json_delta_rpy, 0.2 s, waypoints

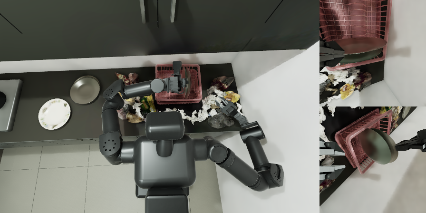R 334 -393 210, 80 49 -34, 59 -66 46, 22. L 444 -162 270, 42 -44 -79, -18 -90 40, 2. Camera -28 18 1238, 30 -1 -95, -3 -100 0

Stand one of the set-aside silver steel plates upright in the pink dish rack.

{"right": {"position": {"x": 0.1, "y": 0.1, "z": -0.1}, "grip": 0.20}, "left": {"position": {"x": 0.5, "y": -2.8, "z": -15.5}, "rotation": {"roll": 1.5, "pitch": -0.1, "yaw": 0.0}, "grip": 0.00}}
